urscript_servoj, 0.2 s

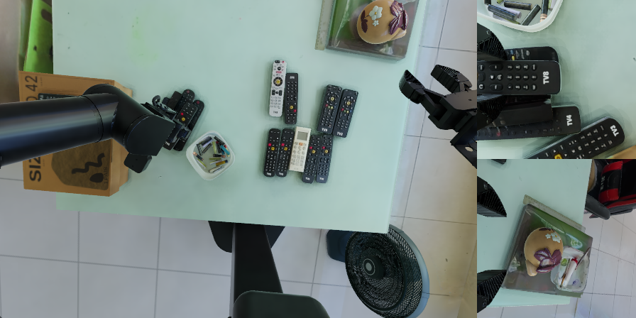R joints -49 -78 72 -114 -87 21 -23, 501 -304 233, 68 18 -71, 26 -97 0, 65. L joints 82 138 28 -98 -63 -26 -18, 319 303 53, 0 1 -100, 46 89 1, 41. Camera 330 112 788, -13 -2 -99, 10 -100 0
servoj([-0.8546, -1.3603, 1.2490, -1.9900, -1.5255, 0.3668, -0.4034]) # right
rq_move(97) # right
servoj([1.4308, 2.4058, 0.4922, -1.7053, -1.0984, -0.4496, -0.3132]) # left
rq_move(156) # left

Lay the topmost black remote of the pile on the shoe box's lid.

rq_move(95) # right
servoj([1.3225, 2.3315, 0.4857, -1.7849, -1.0323, -0.4977, -0.3583]) # left
rq_move(255) # left
